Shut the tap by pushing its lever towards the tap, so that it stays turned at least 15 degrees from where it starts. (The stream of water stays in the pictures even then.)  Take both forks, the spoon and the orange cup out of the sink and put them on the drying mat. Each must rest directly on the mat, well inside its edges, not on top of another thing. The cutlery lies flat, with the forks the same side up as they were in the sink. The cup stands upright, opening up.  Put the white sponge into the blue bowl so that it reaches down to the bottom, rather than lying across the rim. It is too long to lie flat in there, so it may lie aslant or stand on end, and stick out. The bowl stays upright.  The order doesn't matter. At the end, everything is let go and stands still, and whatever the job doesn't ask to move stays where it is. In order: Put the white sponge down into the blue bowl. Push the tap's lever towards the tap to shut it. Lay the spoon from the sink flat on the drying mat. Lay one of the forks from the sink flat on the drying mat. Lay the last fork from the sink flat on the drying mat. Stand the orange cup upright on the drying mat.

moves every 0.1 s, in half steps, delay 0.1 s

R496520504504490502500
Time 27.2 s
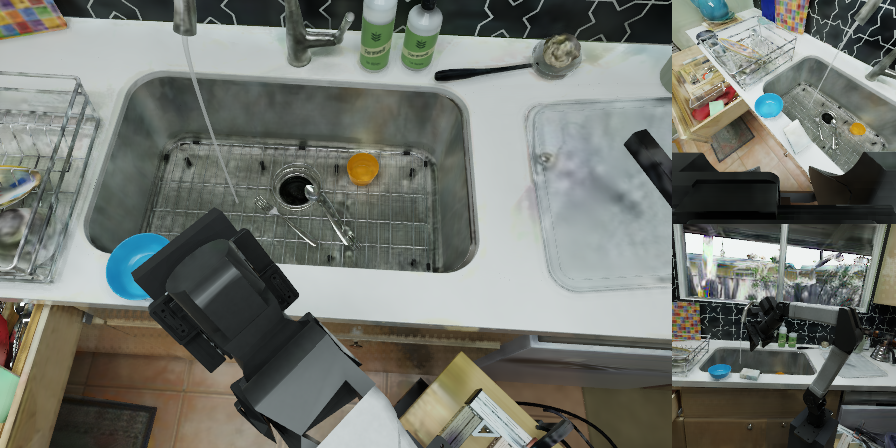C566 R469637286451572550571499571073

R492540510510482502500
R486582522516464506500
R482620530522448506500
R474638550526438510500
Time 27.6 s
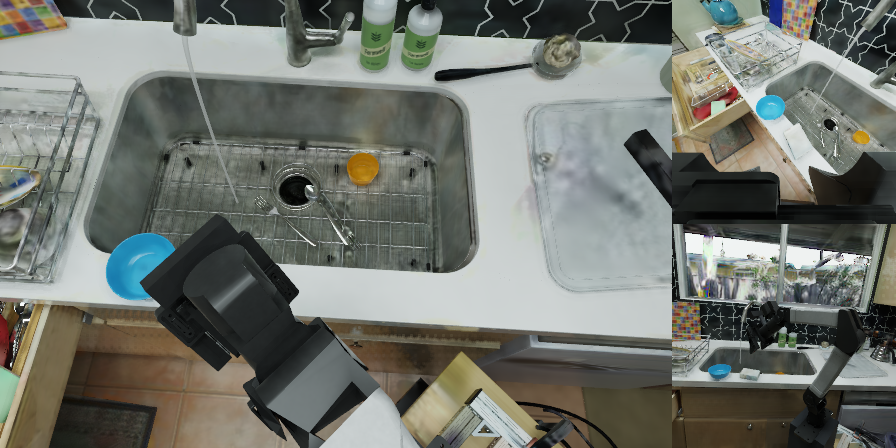C566 R469647289444568548563497578073

R462632564532432518500
R454602578532438524500
R454582580530444526500
R460548572526456524500
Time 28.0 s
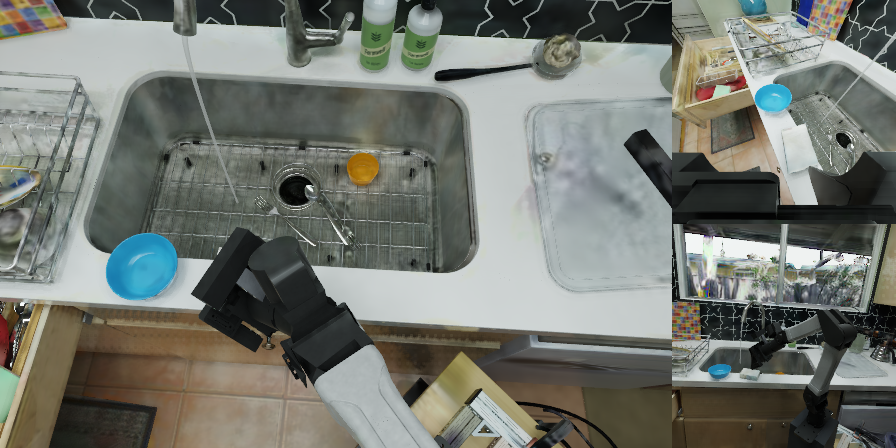C566 R467668299429560537543495590073

R468532564522466522500
R478520546514478516500
R482514538510484512500
R486504526508490508500
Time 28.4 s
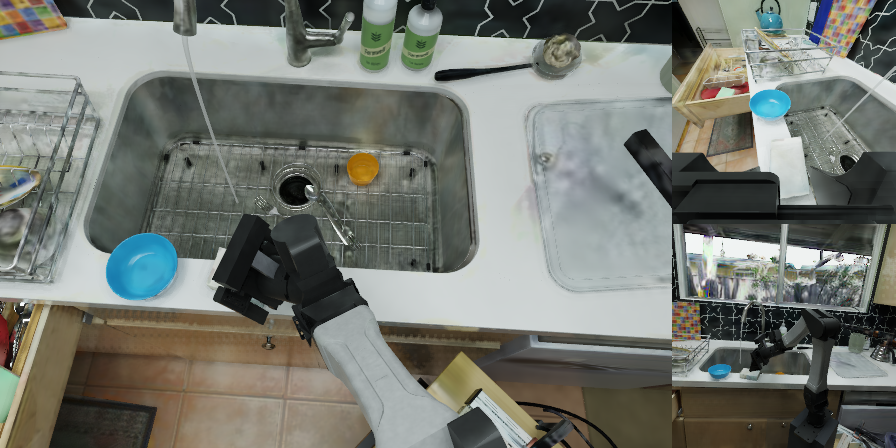C566 R464672308420551533533492594073

R490504516506492504500
R496510506502494502500
R500516502
R500518500
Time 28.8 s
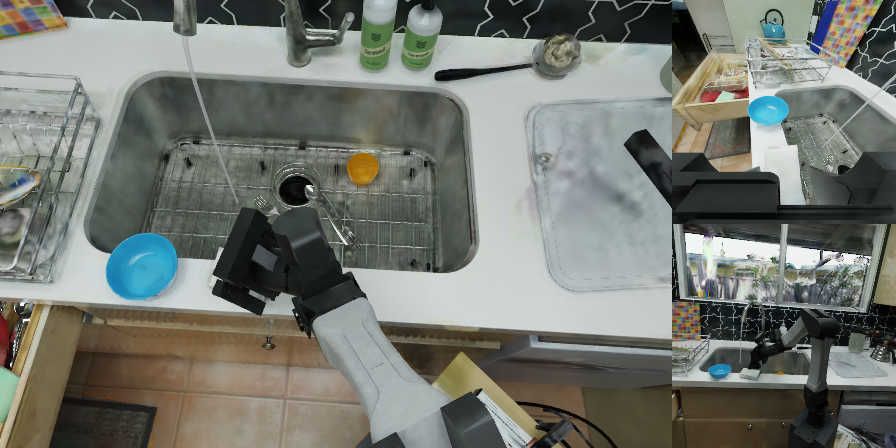C566 R463670310418547533532489594073

R502520500
R502518500
R502512500
R500504500
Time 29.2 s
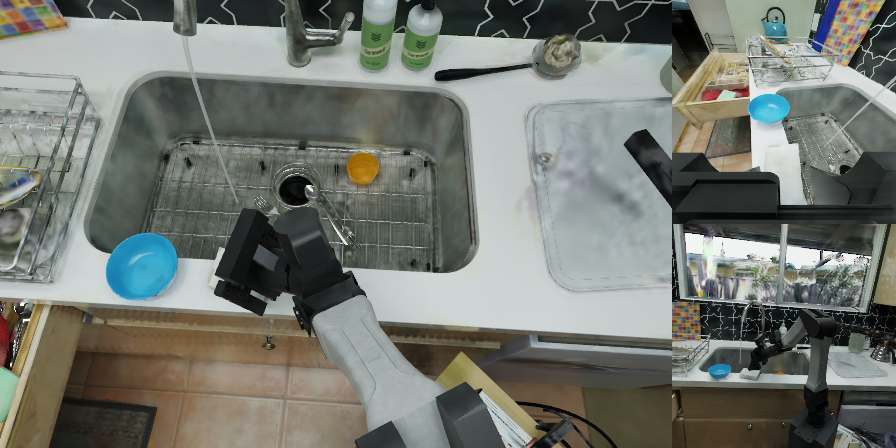C566 R463672310418549531530491595073

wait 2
R504516500496502498500
R506530500492502496500
R508550498486502494500
R508560494484502492500
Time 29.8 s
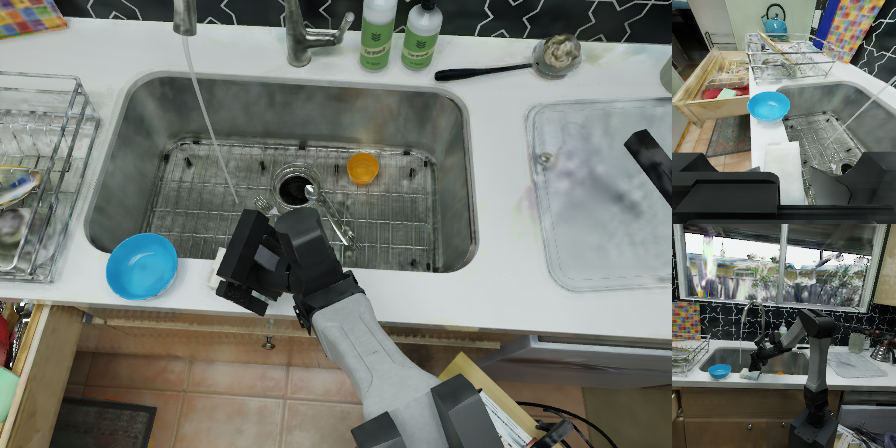C566 R463676310419551530530493595073

R508554492484502492500
R506546492486500494500
R504526494492500496500
R504514496
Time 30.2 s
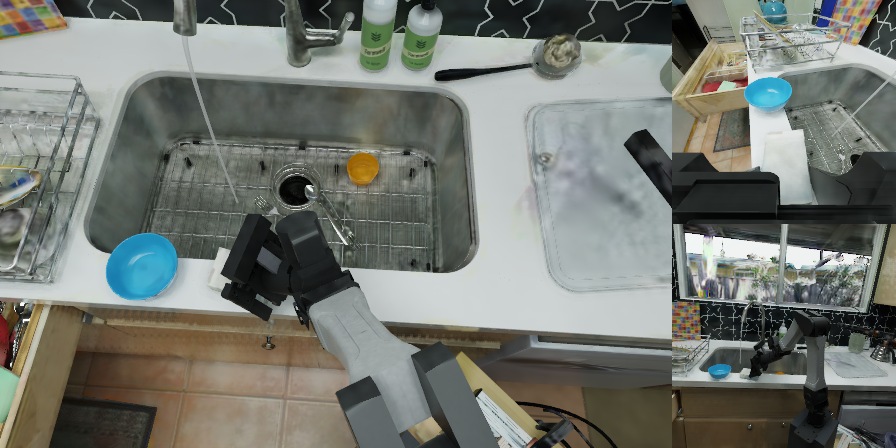C566 R464684309421555526530499595073

R502506496
R502504496
R502504496
R502504496
R502504496
R502504496
R502504496
R502504496
R502504496
R502504496
R502504496
R502504496498502498460
R502502496498502498460
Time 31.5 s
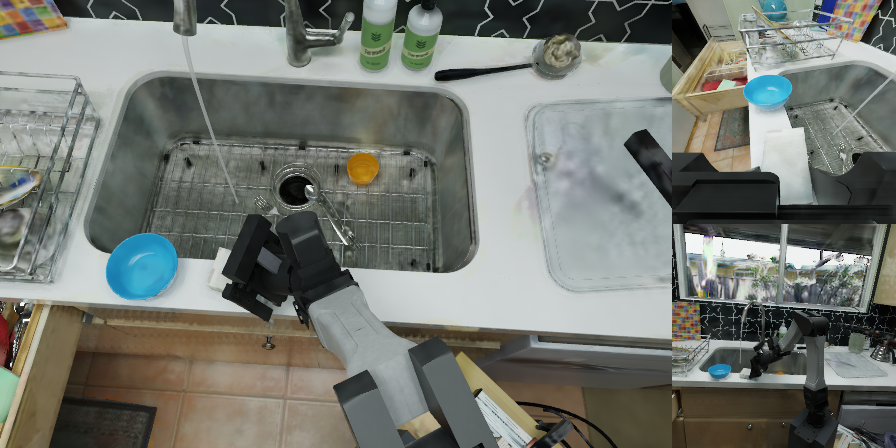C566 R464684309421555526530499595060

R502502496498502498460
R502504496498502498460
R502504496498502498460
R502504496498502498460
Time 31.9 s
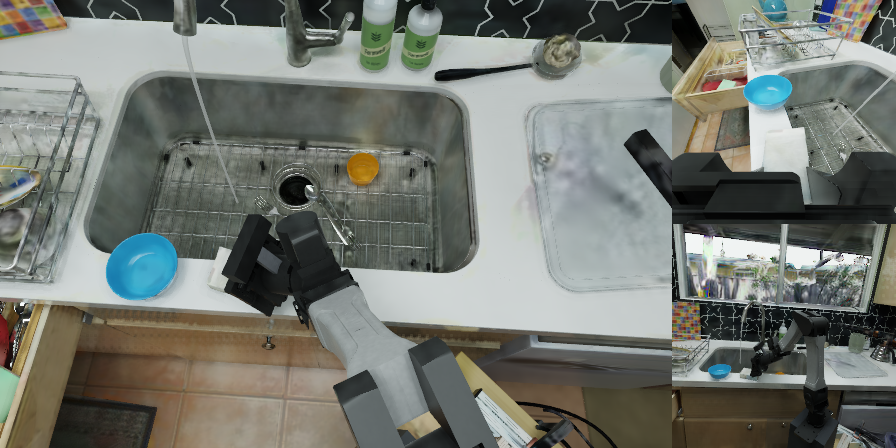C566 R464684309421555526530499595056

R502478498
R504454498
R504410498
R500370502
R484370522506500504490
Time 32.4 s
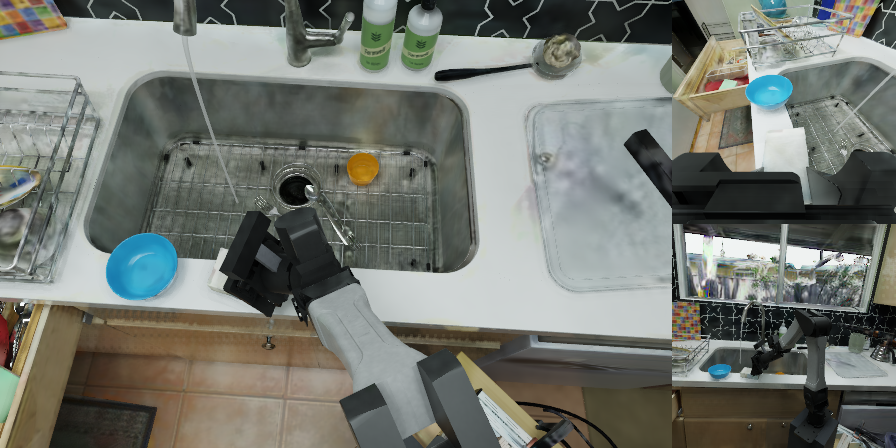C566 R465677308422558525531501595056

R474398536
R476454530
R480498516492500498490
R488520504490500496490
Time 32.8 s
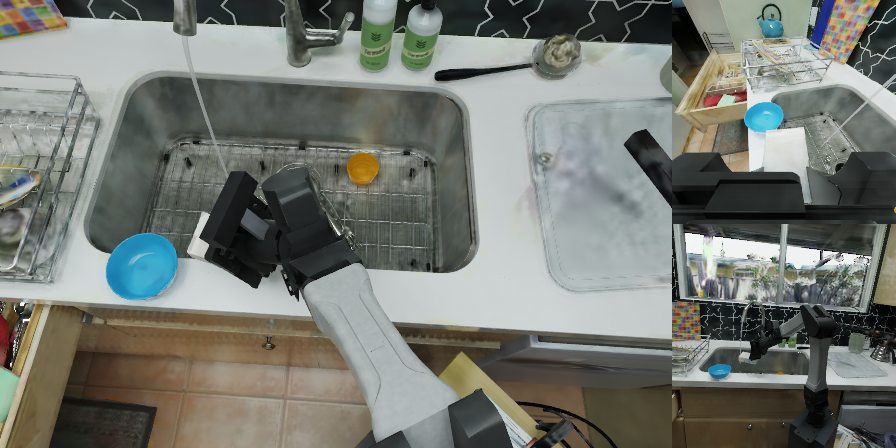C566 R461662315420553529531496595056

R492520498490500496490
R492504498
R490494502
R488492504
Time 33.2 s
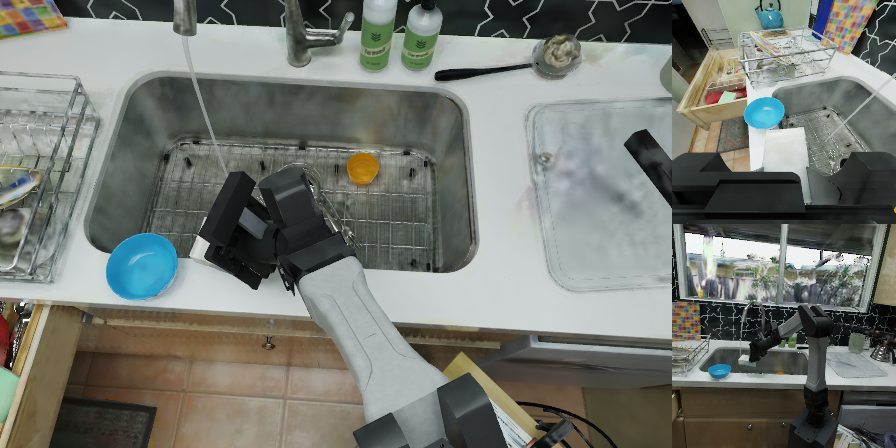C566 R462666314422557526531499595056

R488492506
R490492504
R496498502
hold
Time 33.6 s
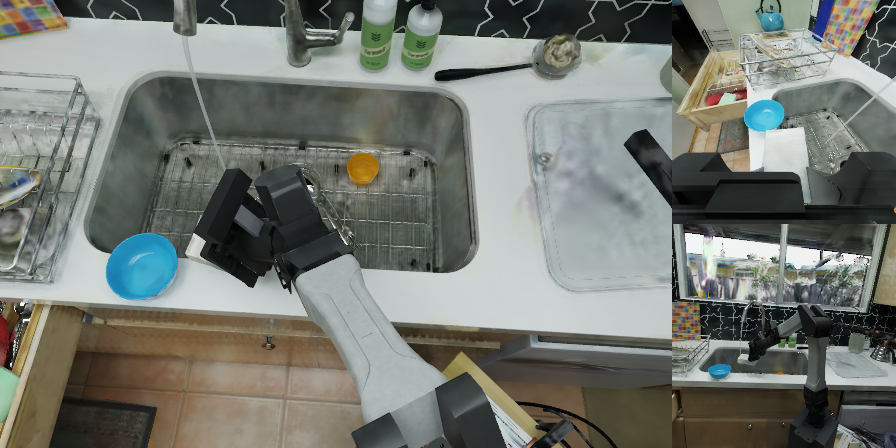C566 R460665315421556526531499595056

hold
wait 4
R478500496498500492490
R456500490494500484490
R424496482490500472490
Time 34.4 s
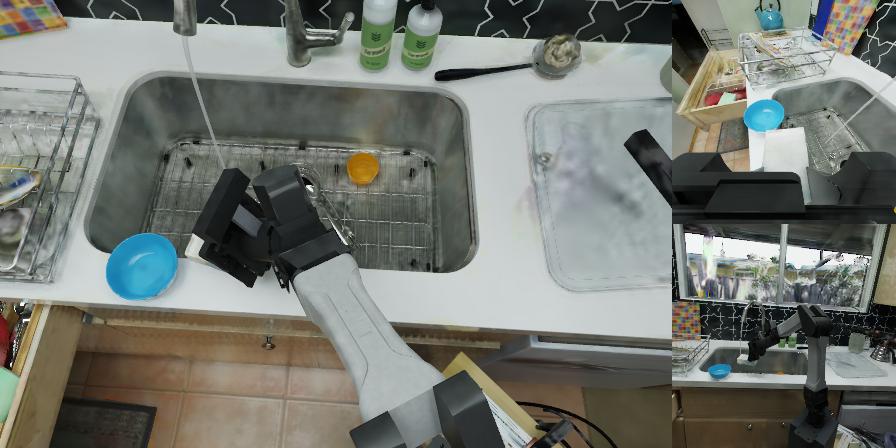C566 R457665315423558526531499595056

R412498476486502462490
R416504472482506456490
R432516470480510450490
R460532472478512448490
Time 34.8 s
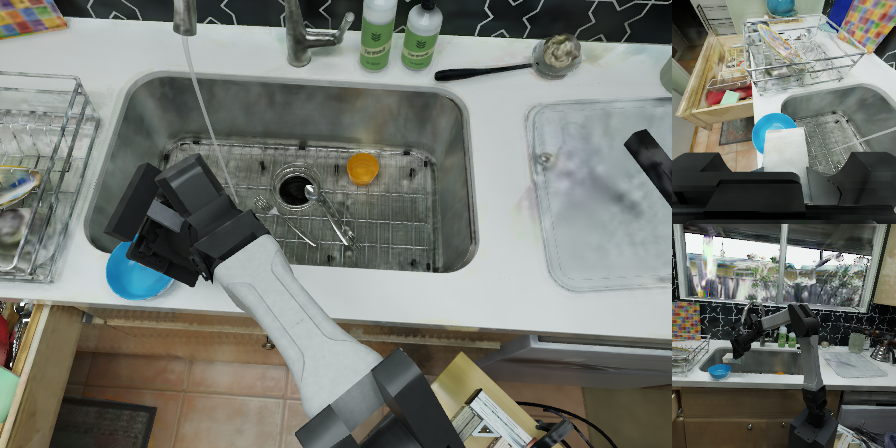C566 R437661312432570521527497596056

R480544476478512446490
R504558482478510446490
R518564486478510448490
R528560486480508454490
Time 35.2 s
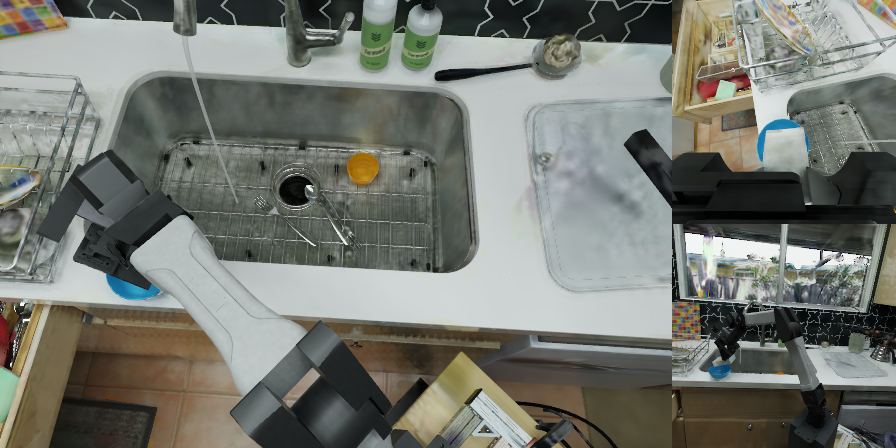C566 R429666311449584517528498596056

R530552484482506460490
R528536484486504468490
R522524486490502476490
R518514488492502484490
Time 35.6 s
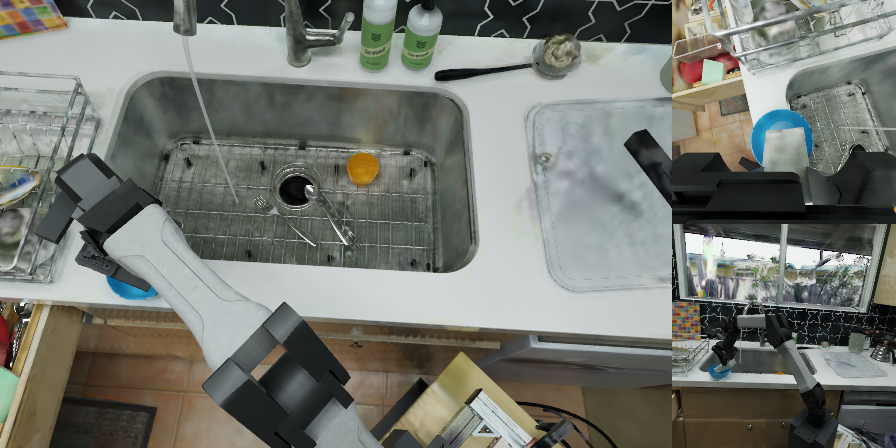C566 R430672311463592512530499595056

R516508488494500490490
R512506492496500492490
R510506494496500494490
R506506496
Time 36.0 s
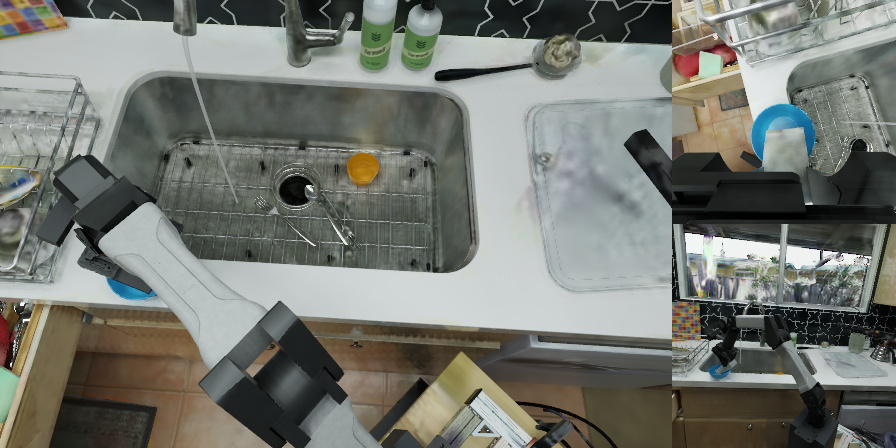C566 R432672310466593511531500595056

R504506496
R502504496
R502502498
hold
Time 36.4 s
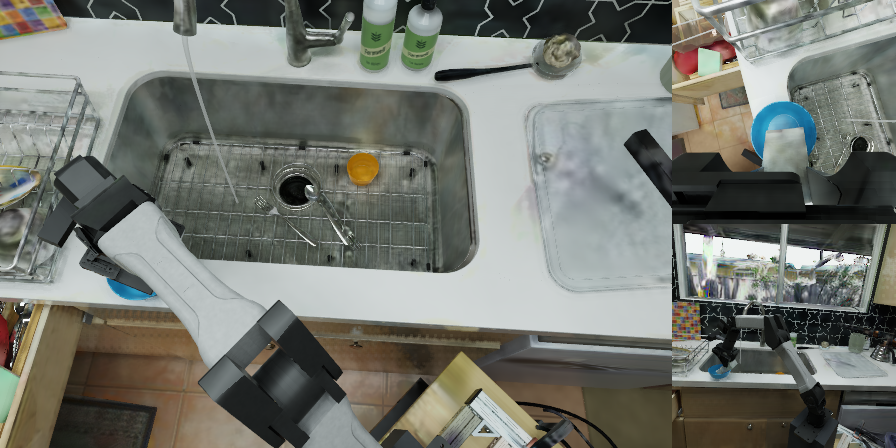C566 R432673309467594510531501595056

hold
hold
R500500500500500500519
R498500500500500500519
R500500500500500500518
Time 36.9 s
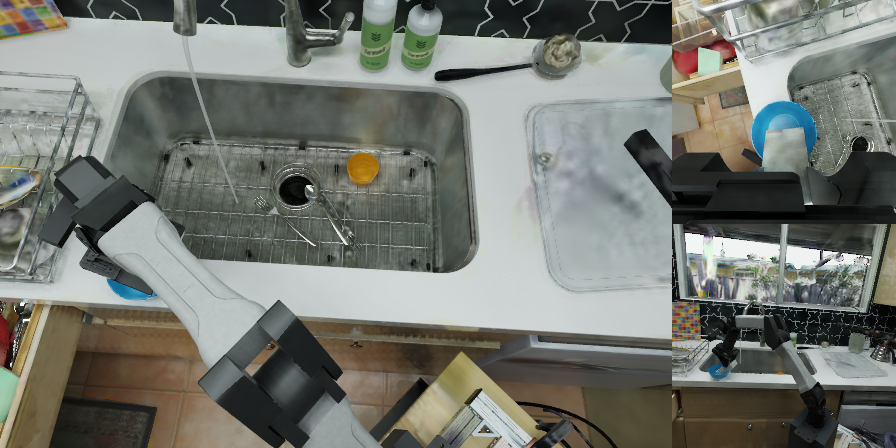C566 R432673309467594510531501595073

hold
hold
hold
hold
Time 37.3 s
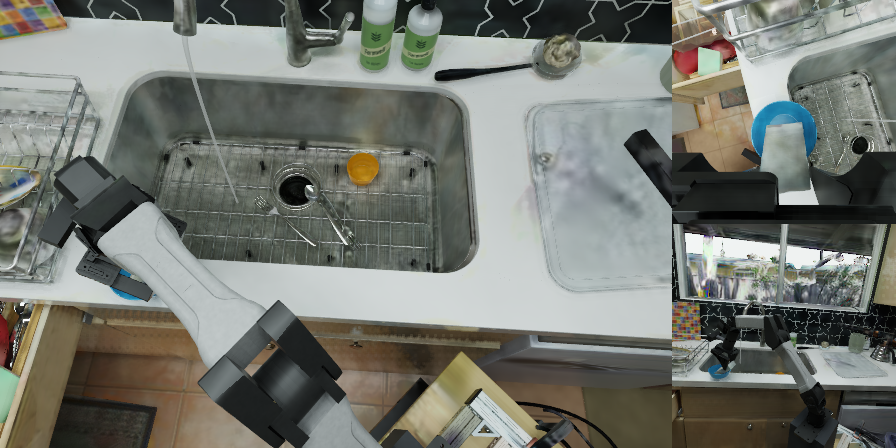C566 R432673309467594510531501595074

R494460506508500508500
R490418510514500514500
R488378512518500520500
R486342512524500526500
R506354522522506530500
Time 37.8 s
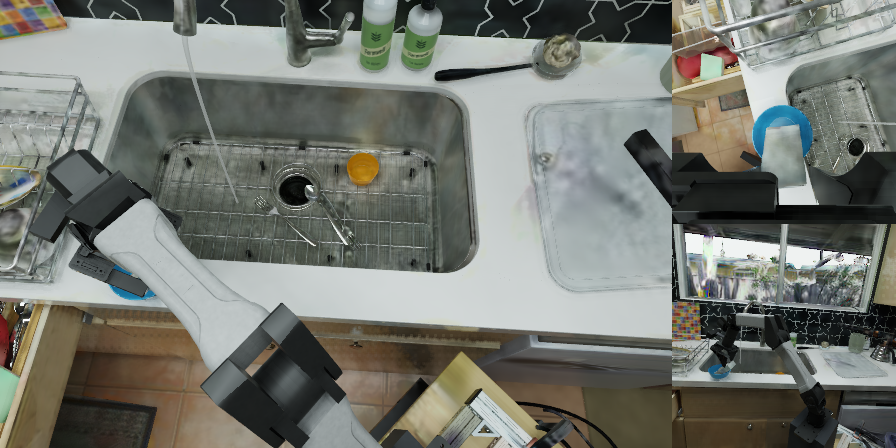C566 R430665311463592514531498595074

R528378530520510530500
R558394562520522540500
R577404602524532552500
R591406639532540564500
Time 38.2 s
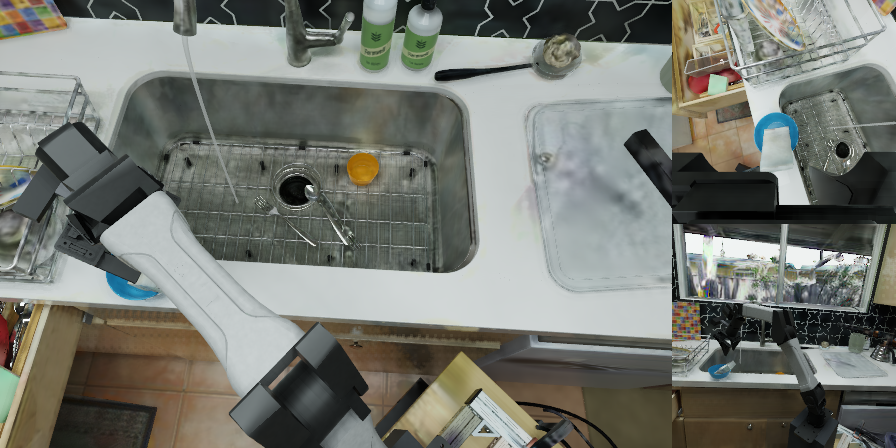C566 R438653316455586523539496592074

R589394657542540572500
R581390658552538574500
R573388658558536572500
R575398658562534568500
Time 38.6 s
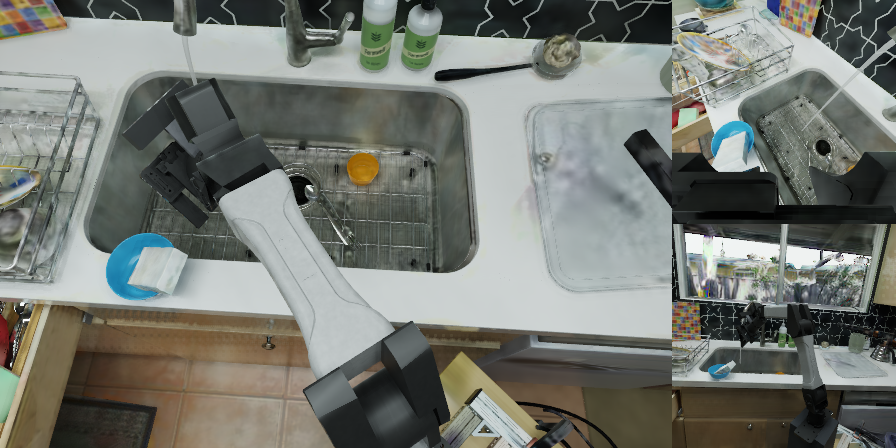C566 R458649339445568548563497578074

R583404658566534564500
R591416657568534558500
R597420655570534554500
R597436655570532548500
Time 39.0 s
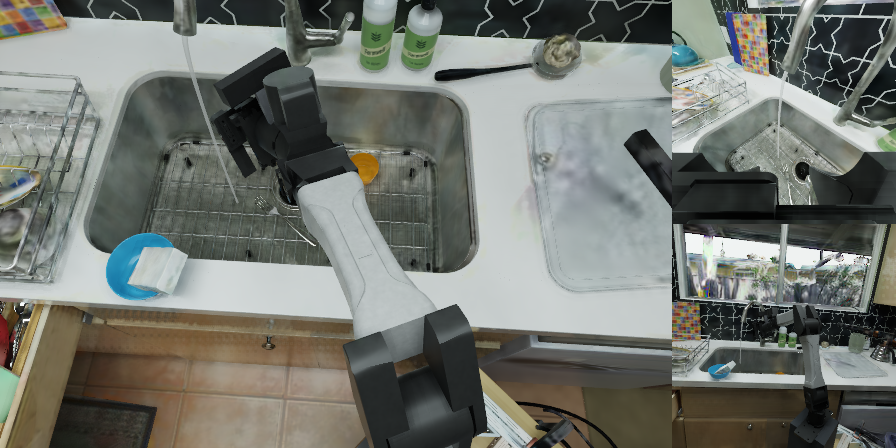C566 R474645363446540574580497560074

R599468653566532542500
R601500641558530534500
R605508631556532530500
R599488623556530524500
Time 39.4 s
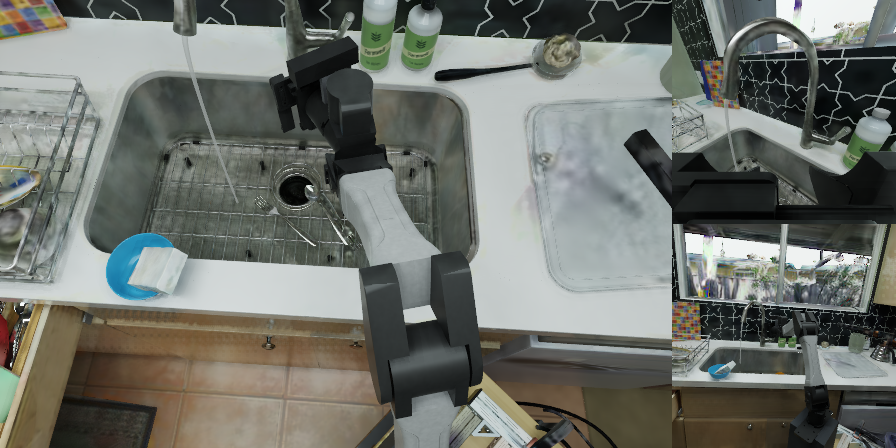C566 R490653385456514589589499545074

R597456619560530522500
R579428612558526518500
R565424606552522514500
R545436592538514510500
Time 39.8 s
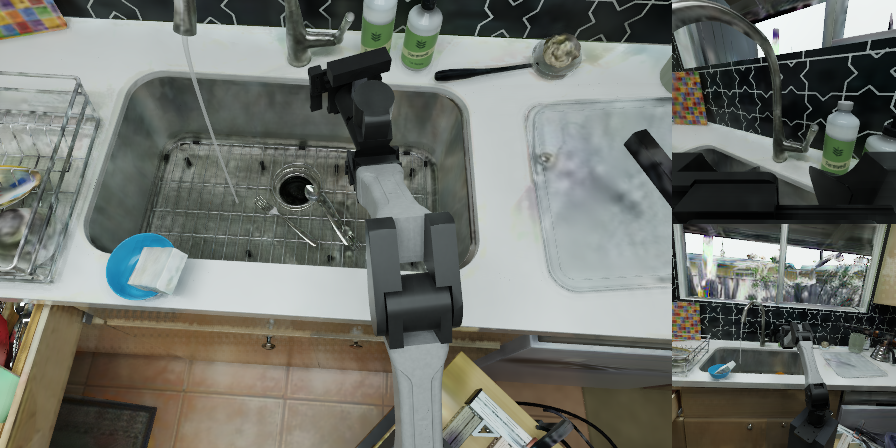C566 R501655405468493594595498532074

R532454580526510506500
R524474564514506504500
R520496556502504502500
R520516542494504502500
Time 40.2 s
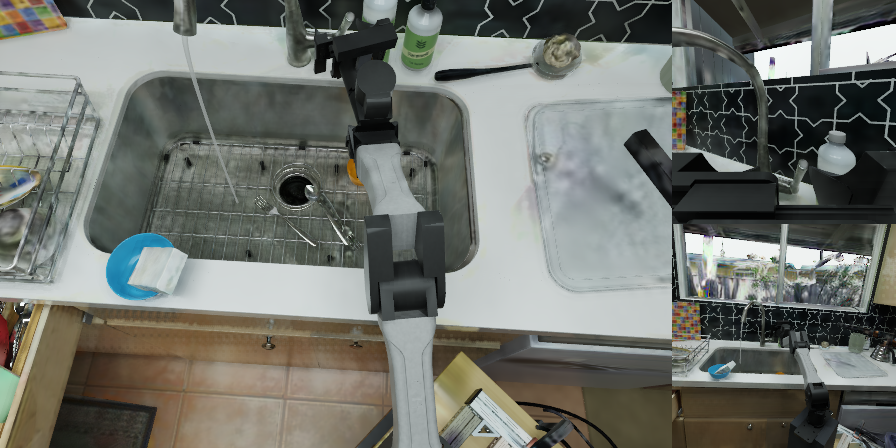C566 R502646417471477593596496529074

R522528532490504502500
R522536520488504502500
R522536514488504500500
R522528510490504500500
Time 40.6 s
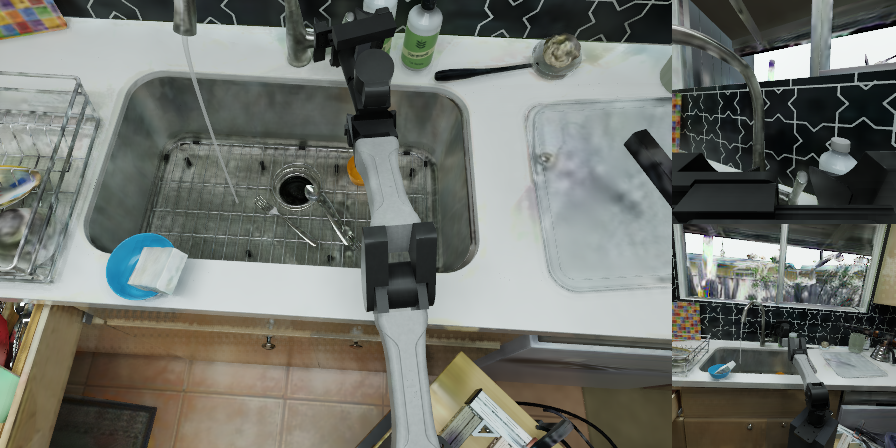C566 R502647421471478593596496529074

R522518506492504500500
R522512504
R522510504
R522508504
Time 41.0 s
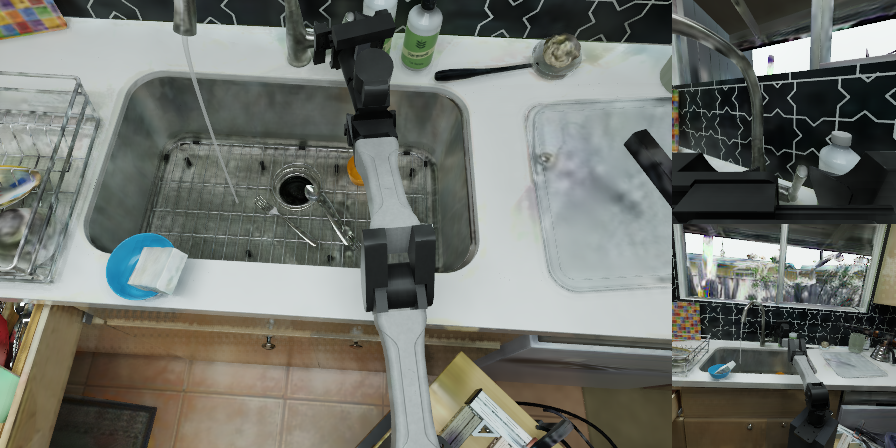C566 R502649421471481594596497529074

R520506502
R516502502
R508500500
hold
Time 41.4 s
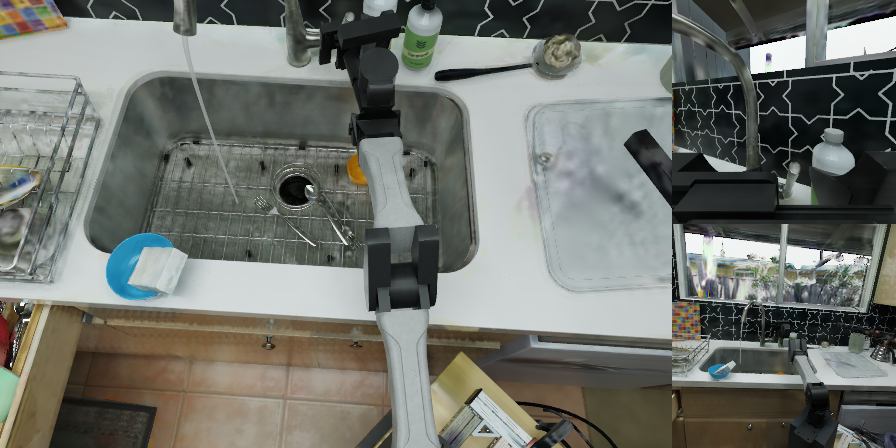C566 R506650421473482595596497527074

R494500500
R494500500
R494500498
R494500500
R494500500
R496500500
hold
R484500498502496500500
R470500496502494500500
R460498494502492500500
R448500492502492500500
R438500490502490500500
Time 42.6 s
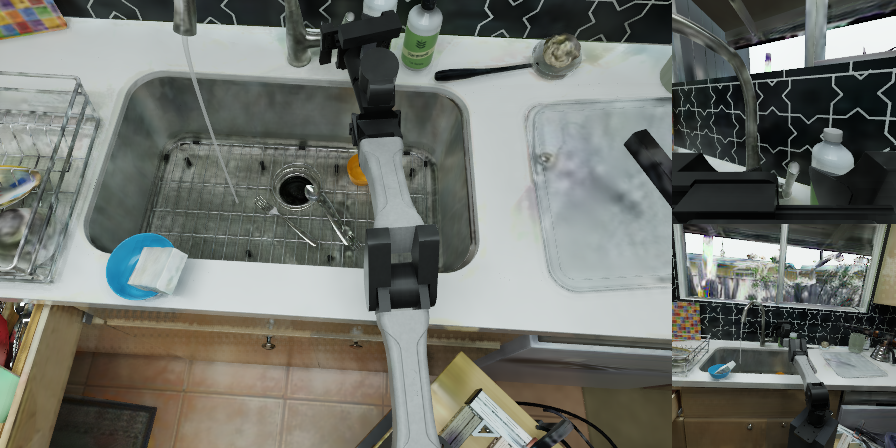C566 R504650421472482594596497528074

R434500490502490500500
R442500490502490500500
R440500490502488500500
R446500490502488500500
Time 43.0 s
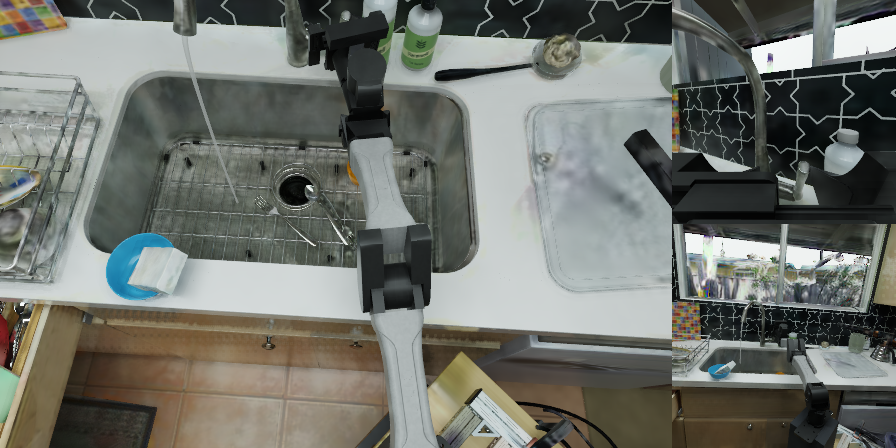C566 R499650421472481594596498528074

R450500490502490500500
R456500492500490500500
R464502492500490500500
R468502494502492500500
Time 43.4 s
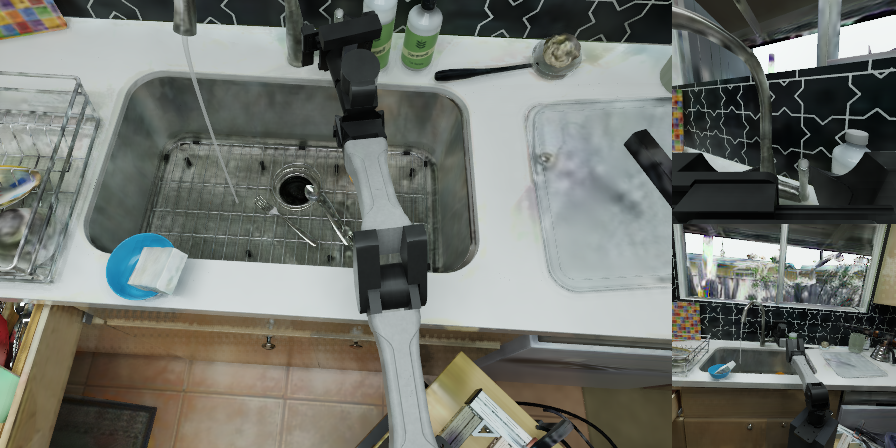C566 R496649420471481594596498529074

R472502494502492498500
R472500494502492498500
R476500494502492498500
R484500496502494500500
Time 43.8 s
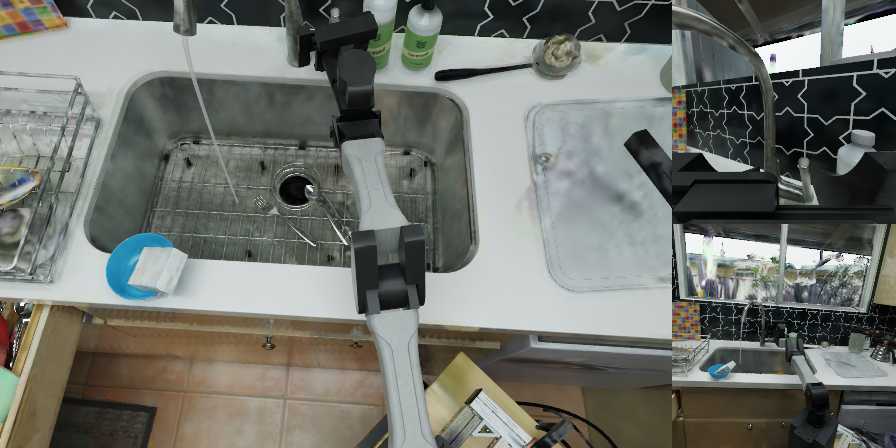C566 R495649420470481594595498530074

R484500496502494498500
R484500496502494498500
R486500496502494498500
R484502496500494498500
R484500496502494498500
R484500496502494498500
R484502496502494498500
R486500496
R486500496
R498500498502496500500
R510502500500498500500
R510502498
R510502494
R512504482498498498500
R514500472494500498500
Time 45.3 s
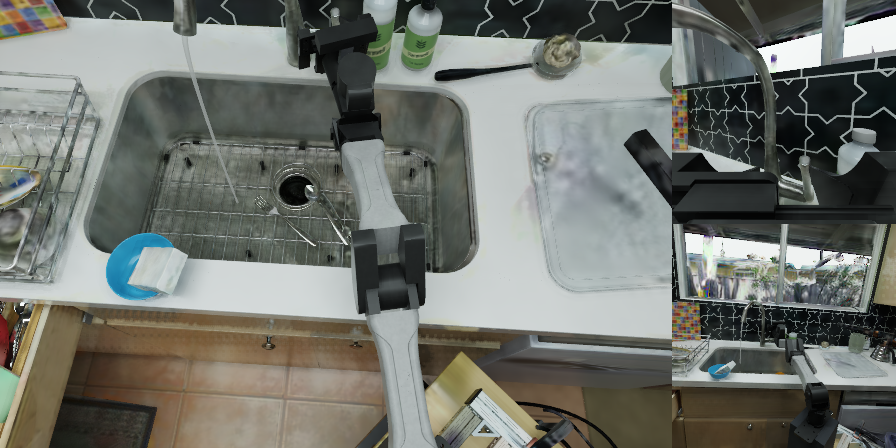C566 R494657419467485593594498533074

R524458456498504498500
R534394448512506500500
R540358438520508498500
R542354432522508498500
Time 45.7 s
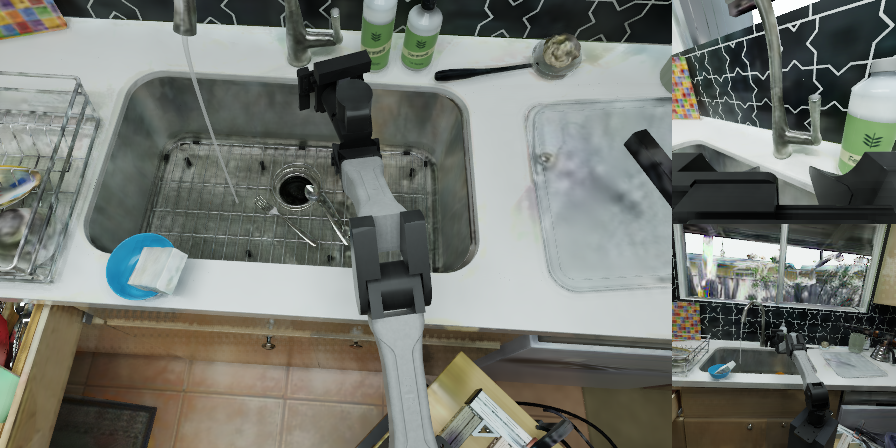C566 R493670410464503593593502536074

R544408422508508492460
R542470414494506488460
R538538422478504480465
R534584432468502476487
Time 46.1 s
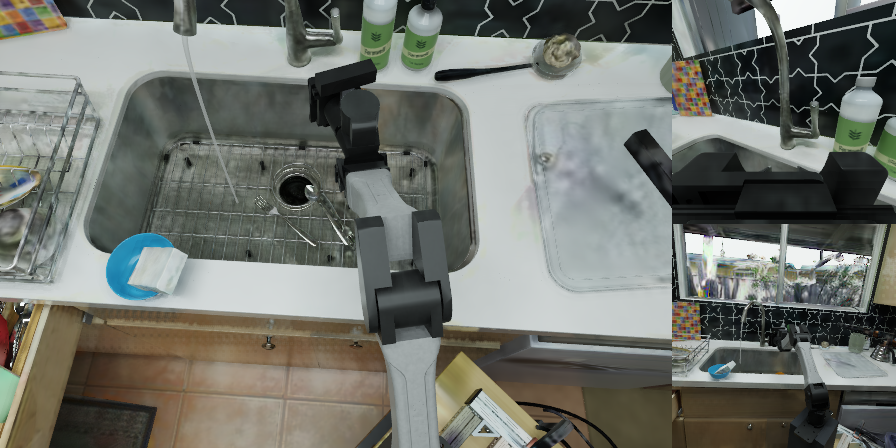C566 R495670395463511592593502537018

R530606442464500474507
R526622440458498472500
R522632438458496470500
R520648436456496468500
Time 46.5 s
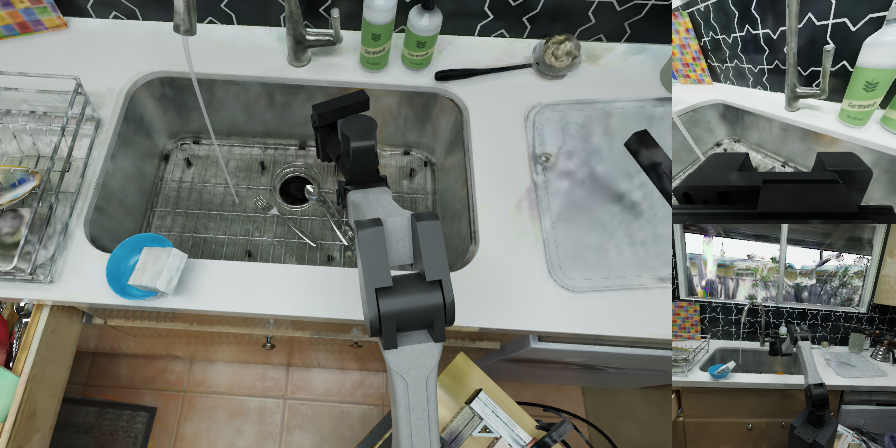C566 R495688386461532586591500541026

R520670432454494468500
R520694426452492468500
R524680432458490472500
R524648442466490476500
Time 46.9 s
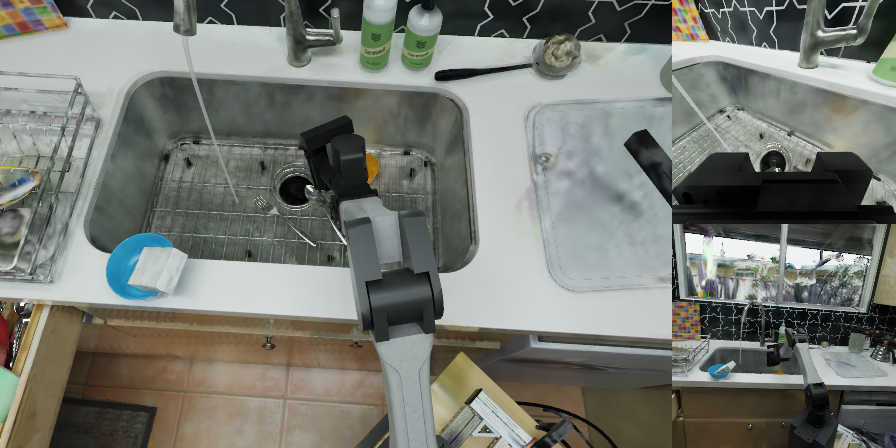C566 R492714376460554574588499548026

R524594466480492480500
R520552488492492484500
R518514508502496488500
R520496516506498492500
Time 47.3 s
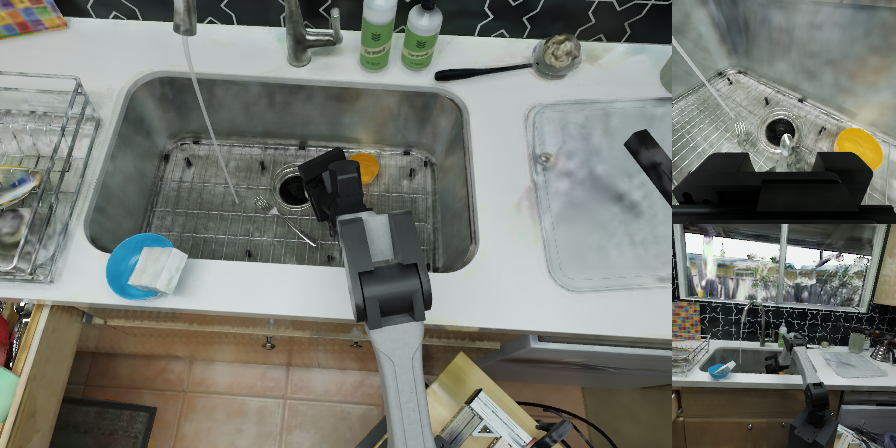C566 R492729369459563565585500553026

R524490516506502492500
R526490514504504492500
R526490516504504492500
R526492514504504492500
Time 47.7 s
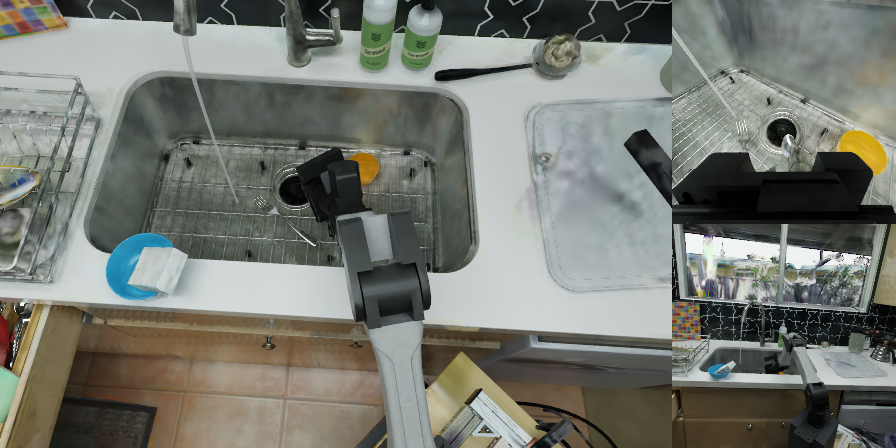C566 R492729369458563565584500554026

R526492514504506494500
R522496508502506494500
R518498506500506496500
R516498504
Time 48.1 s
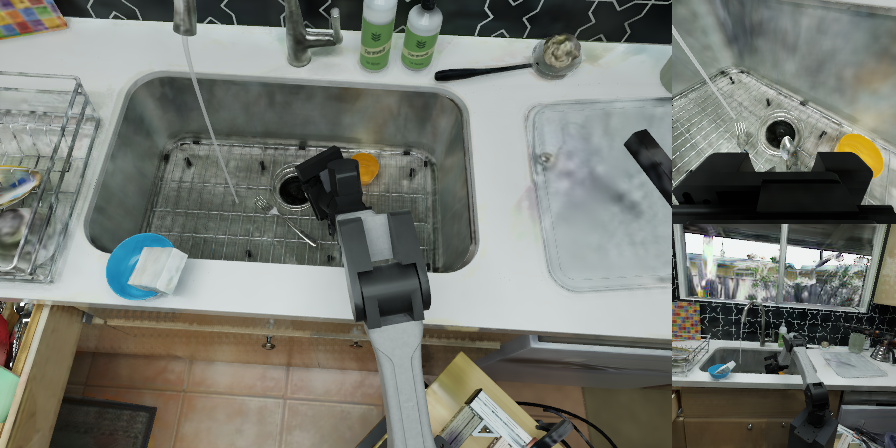C566 R492728370459563566584497555026

R514496504
R510496504
R506494504
R500494504
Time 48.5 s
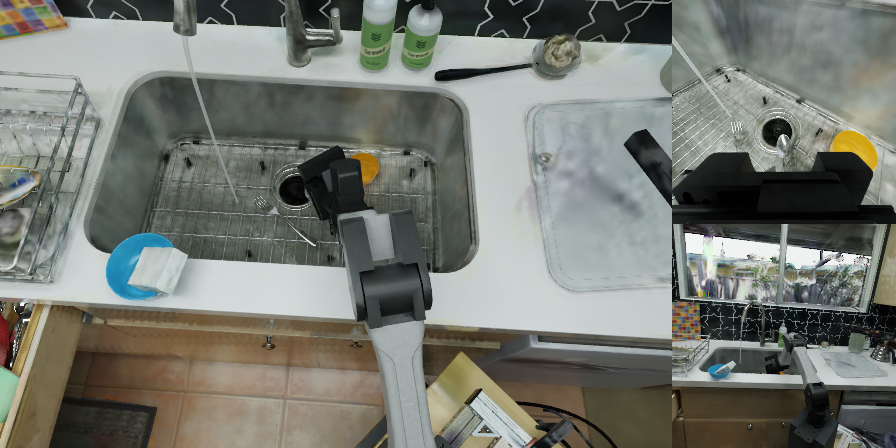C566 R494728370461564566585497553026

R498494502
R496494502
R496494502
R498494502
R498494502
R498494502
R498494502
R498494502
R498494502
R494514506500498502500
R490532510
R490548510498496502500
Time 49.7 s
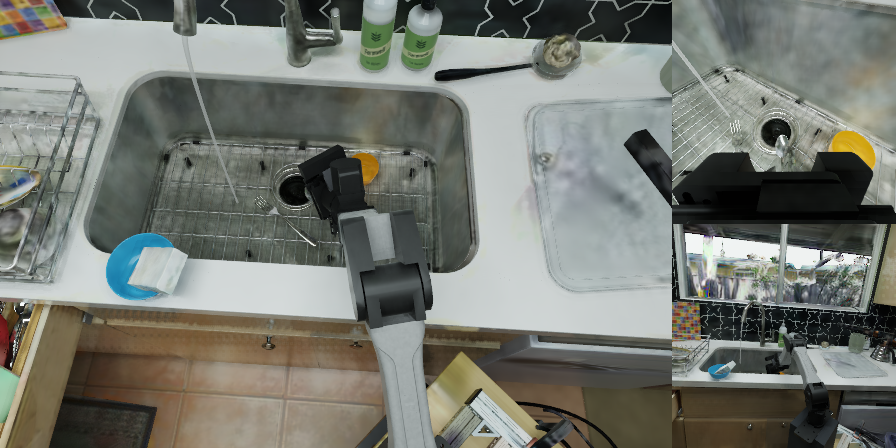C566 R494727373461562568585496553026

R492572496494496502500
R496590478488496500500
R496590472486496500500
R496568478490496502500
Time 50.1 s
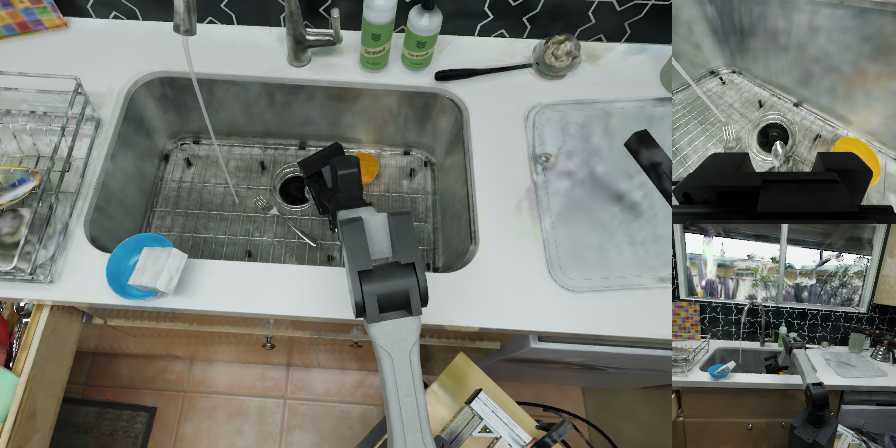C566 R494733374461563567585496553026

R494546484494496502500
R494534486496496502500
R494530486496496502500
R494532484494496502500
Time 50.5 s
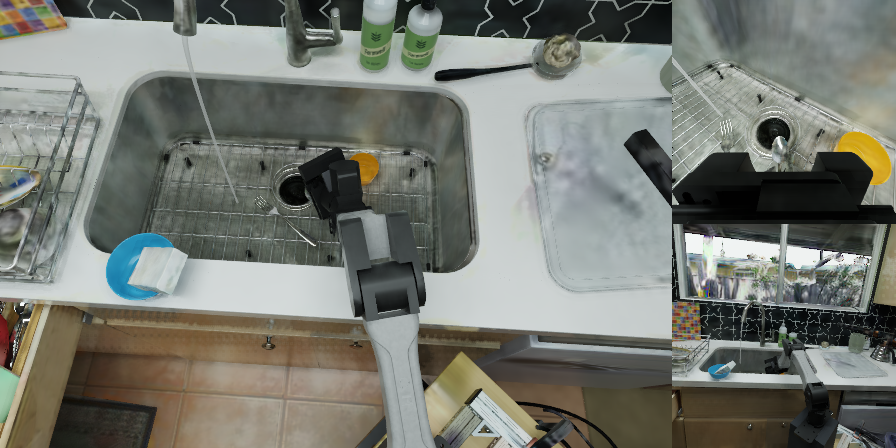C566 R494735374461563567585497553026

R494532484494496502500
R496530486496496502500
R496524486
R498512494
hold
